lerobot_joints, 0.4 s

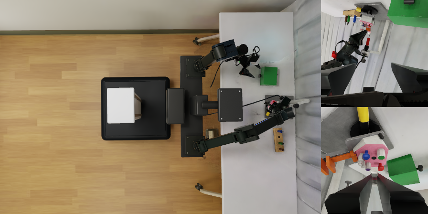R joints 22 138 107 -33 -19 -30, 498 15 122, 27 44 -85, -84 54 1, 8. L joints 18 99 18 63 57 0, 343 212 197, 77 -61 -18, 57 78 -26, 74. Camera -266 -50 1983, 2 2 -100, 100 1 2
{"right_j1.pos": 21.9, "right_j2.pos": 138.1, "right_j3.pos": 107.5, "right_j4.pos": -33.4, "right_j5.pos": -19.2, "right_j6.pos": -30.4, "right_grip.pos": 10, "left_j1.pos": 17.9, "left_j2.pos": 99.3, "left_j3.pos": 17.6, "left_j4.pos": 62.6, "left_j5.pos": 56.6, "left_j6.pos": 0.2, "left_grip.pos": 87}

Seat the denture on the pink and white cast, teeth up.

{"right_j1.pos": 21.9, "right_j2.pos": 139.5, "right_j3.pos": 109.1, "right_j4.pos": -34.8, "right_j5.pos": -18.9, "right_j6.pos": -31.1, "right_grip.pos": 0, "left_j1.pos": 17.9, "left_j2.pos": 99.3, "left_j3.pos": 17.6, "left_j4.pos": 62.6, "left_j5.pos": 56.6, "left_j6.pos": 0.2, "left_grip.pos": 87}
